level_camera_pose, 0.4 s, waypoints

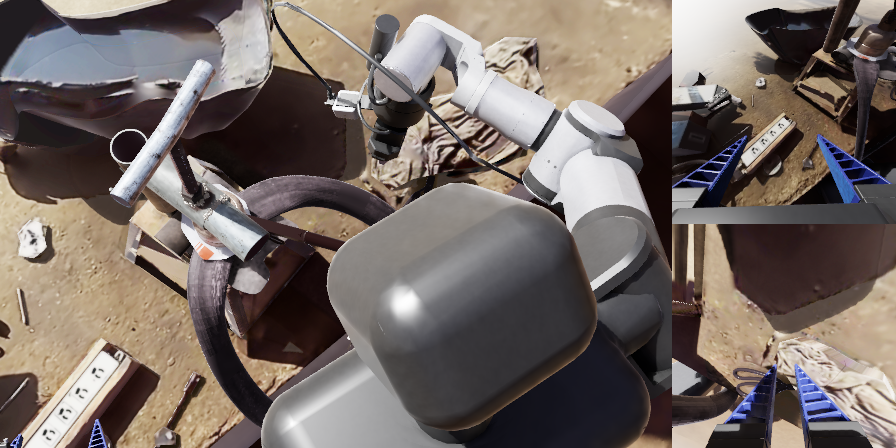R 88 1094 475, -16 98 -10, 32 14 94, 27. L -377 922 -10, -14 59 79, 98 -1 18, 103. Camera 1168, 0 95 30, 100 0 0
R522774369484598490532514594027 L406731247486559579598499518103

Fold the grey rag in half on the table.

R520784365495598482528519594027
